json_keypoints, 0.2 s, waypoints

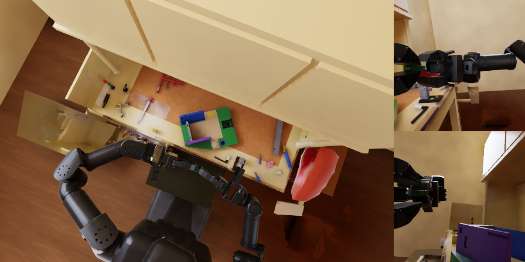R 344 -8 153, 19 96 19, 12 17 -98, 28. L 349 29 161, 7 -99 -15, 12 16 -98, 9. Camera 413 46 1126, 11 4 -99, 38 -93 0
{"right": {"points": [321.3, -124.2, 130.3, 340.9, -12.4, 176.0, 346.3, -4.4, 129.5]}, "left": {"points": [340.2, 147.1, 179.0, 350.3, 31.0, 147.2, 346.8, 26.5, 175.3]}}

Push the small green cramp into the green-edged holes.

{"right": {"points": [322.7, -121.9, 131.6, 342.1, -10.0, 177.0, 347.6, -2.2, 131.0]}, "left": {"points": [340.2, 147.2, 179.1, 350.0, 30.4, 151.6, 347.5, 27.3, 171.2]}}
